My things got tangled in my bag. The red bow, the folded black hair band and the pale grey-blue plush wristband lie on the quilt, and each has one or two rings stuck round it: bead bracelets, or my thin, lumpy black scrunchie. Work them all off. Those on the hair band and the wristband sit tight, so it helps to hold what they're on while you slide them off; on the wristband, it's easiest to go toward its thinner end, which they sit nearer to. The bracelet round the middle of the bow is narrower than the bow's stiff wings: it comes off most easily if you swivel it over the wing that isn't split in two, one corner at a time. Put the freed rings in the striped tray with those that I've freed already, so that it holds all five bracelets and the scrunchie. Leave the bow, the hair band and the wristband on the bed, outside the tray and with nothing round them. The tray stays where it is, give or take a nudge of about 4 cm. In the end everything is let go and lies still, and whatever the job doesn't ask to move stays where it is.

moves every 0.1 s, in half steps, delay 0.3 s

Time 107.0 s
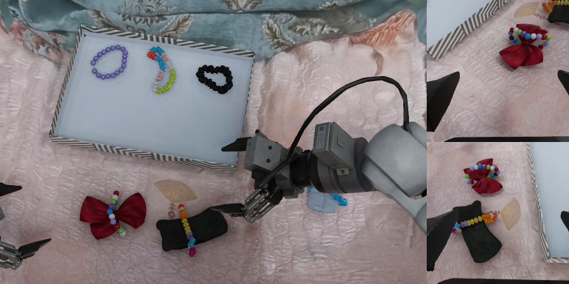C568 R503735327418556511517505598099e619676249 L438739316563565543553504415098e384654201

R454524501500484500500 L506518500498510502500
R458530499498486500500 L510518503498512500500
R450534496500482500500 L514522505500514502500
R446532494500482502500 L514522505500512502500
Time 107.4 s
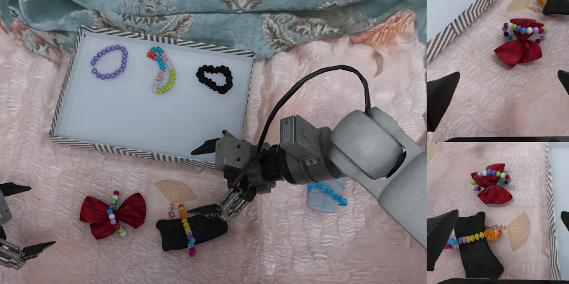C568 R492739326417556500504506600099e610679258 L440743315565566537546505411098e385658205

R468522500498488500500 L510512505500508500500
R480524498498492498500 L510514505500506500500
R478524496500492500500 L514516505498508502500
R479522492500492500500 L516516503498506502500
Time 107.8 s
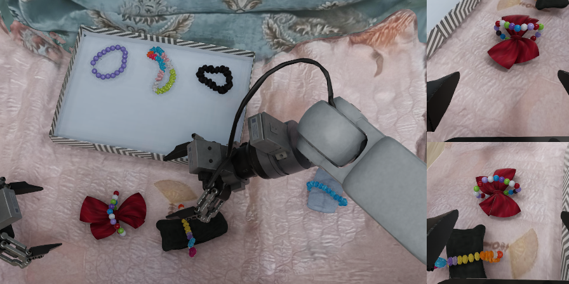C568 R482744325417555490492506600099e600681265 L443747316568567531537505407098e387662210

R484520497500494500500 L510510505500504500500
R488514499500496500500 L508512503
R488512497498496500500 L506510502500504500500
R488510495500496500500 L508508501
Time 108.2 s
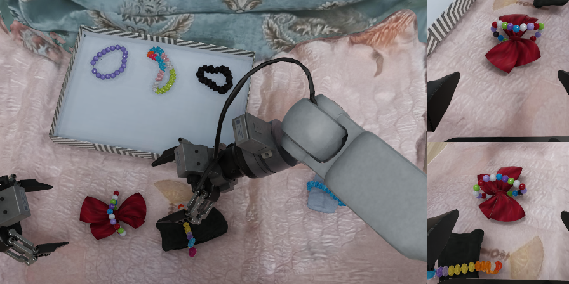C568 R478748325418555486487506599099e594681268 L446749317568568527533505406098e389665213

R488510497500496500500 L506508502500504500500
R488512497500496500500 L508508503
R492508497 L504506502
R496504498 L502504500
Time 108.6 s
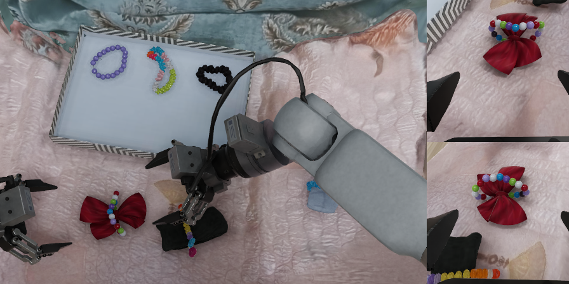C568 R476751324418555483484506598099e591681270 L447751317569568526531505405098e390667214

hold
hold
hold
hold
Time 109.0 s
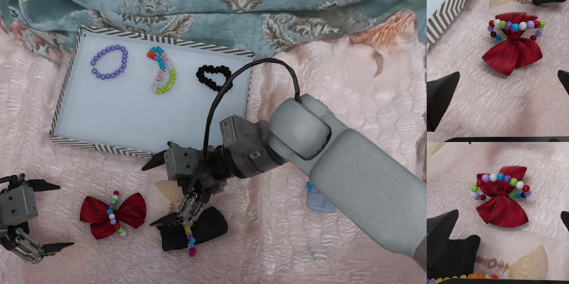C568 R474752324418555482483506598099e589681271 L448752318569568525530505405098e391668215

R479512488500498498500 L520514500498504502500
R461522481502498496500 L534526501498506502500
R467516481 L530518500
R477516486 L518518501
R479522492 L518518505
R475520488 L522518504
R483514491 L512512503
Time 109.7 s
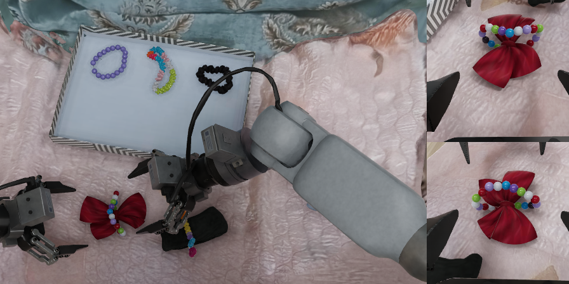C568 R469755321419556482481505598099e585682271 L453756318570568522527504404098e393671217

R490512495 L508510505
R488510495e493494512 L508510505
R488510495e493492514 L510510505
R490512497 L508508505
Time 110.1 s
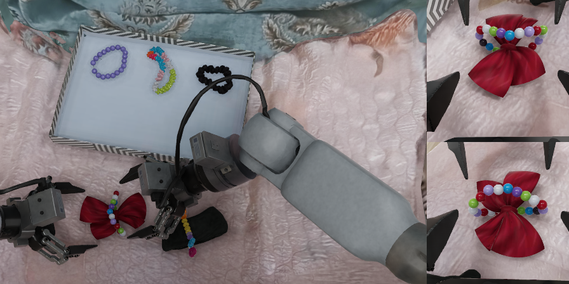C568 R464758320419556482482505598099e581683271 L456759318570568522527504404098e395673219

R490510499 L508508505
R488508497 L508510503
R494506500 L504506502
R498502500500500500460 L500502502500500500460
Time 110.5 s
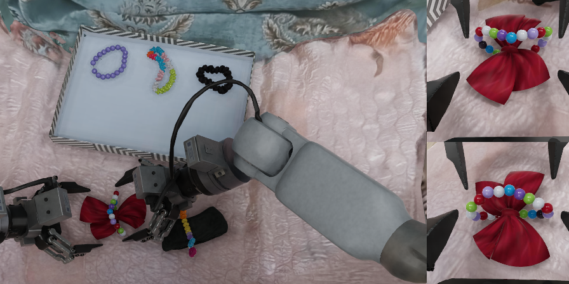C568 R462760319419556482482505598099e580682272 L458761319570568522527504404098e397674219

R500502500500500500460 L498500502500500500460
R500500500500500500460 L500500500500500500460
R500500500500500500460 L500500500500500500460
R500500500500500500460 L500500500500500500460
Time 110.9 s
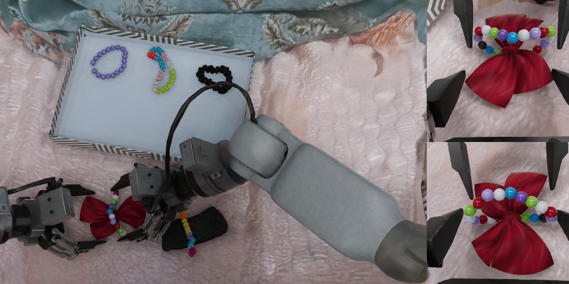C568 R461760319419556482482506598085e579683273 L459762319570568522527504404082e397675220

R500500500500500500460 L500502500500500500460
hold
hold
hold
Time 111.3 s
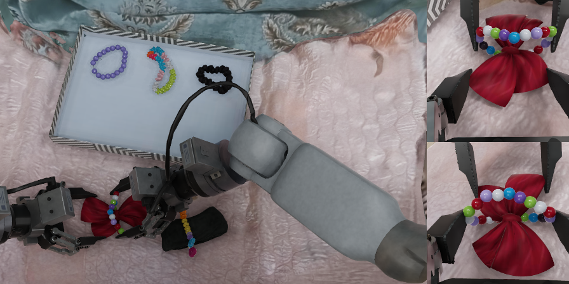C568 R461760319419556482482505598079e578682273 L459762320570568522527504404076e397675220

hold
R506498496497494490490 L500490500500506500490
R515496493494488479490 L500480500500512500490
R517492493496484478490 L498474506500514500490
R512490495495484482490 L496476506500514500490
R510488495495484486490 L496480506500516500490
R512488495495484490490 L498482504500516500490
R514488499498484496490 L499484508500516500490
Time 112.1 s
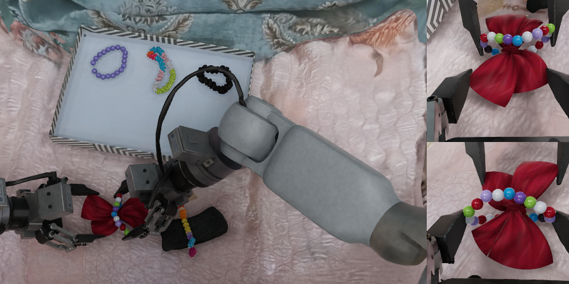C568 R464760317429565473474512596079e577679278 L460758320572568516519504402075e397675224

R512488505502482502490e490474527 L500488506500518500490
R519490509508486507490e508476523 L498488506500514500490
R529494516514488507490 L496488502500510500490
R545496519514492507490 L498486498500508500490e487480517
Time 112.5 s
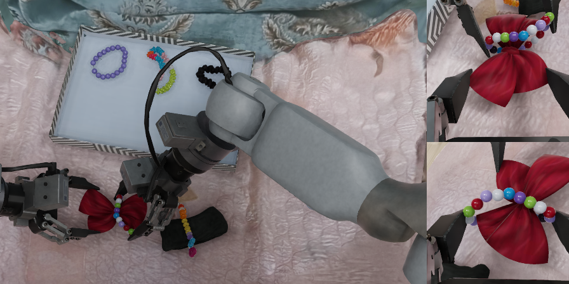C568 R465756316436567463463515591079e573674283 L459755320573568507506504400075e397674229

R548490522513496509490 L500484502500506500490e485478517
R553488516511496509490 L496484504502506502490
R559490511509496509490 L498484502
R537470521506510502490 L498490498
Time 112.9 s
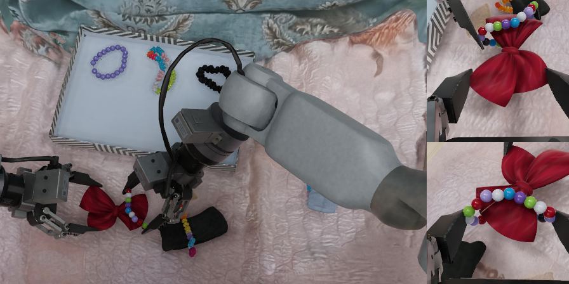C568 R471754319435567463455505589079e578671286 L460752320574568501499503400075e397672234

R514446531500524496490 L498494500
R494438524500520498490 Le487482509
R489450537500522498490 L498506500496500500490e491484515
R488460555500530494490 L496518500494500500490
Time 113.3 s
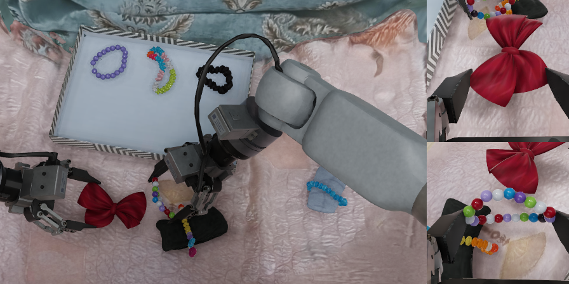C568 R481751323433567469459500591079e588670284 L459750321573568500497504400075e396670235

R493474540502520496490 L498514500
R487484539500518498490 L500512500
R482496559498526496490 L500514502496500498490
R480494549500520498490 L502514500e501494518
